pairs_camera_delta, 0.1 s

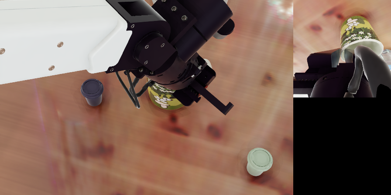R 64 -24 643, 31 14 94, -69 -64 33, 7. Camera 618, 0 -51 -86

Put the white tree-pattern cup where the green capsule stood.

position x=-1 y=+5 z=+7 rotation rx=-0.4 ry=+0.2 rz=+0.1 grip=-7
